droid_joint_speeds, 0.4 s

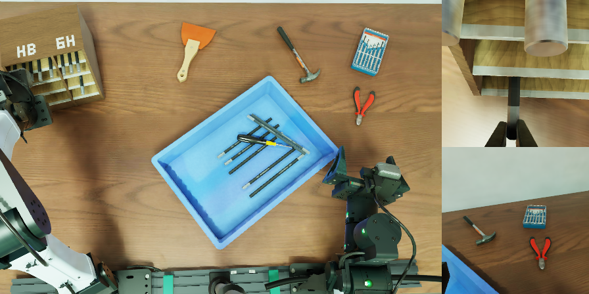R joints -2 0 0 -6 10 7, 236 -293 177, 97 -20 -13, -21 -97 -10, 99. L joints 25 107 65 -20 7 10, 400 425 66, 47 11 -87, 25 -97 1, 7. Camera 30 30 885, 32 -4 -95, -3 -100 3

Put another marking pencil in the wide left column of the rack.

[0.00, 0.00, 0.00, 0.00, 0.00, 0.00, 0.00, 0.00, 0.00, -0.01, 0.02, 0.00, 0.00, 0.78]
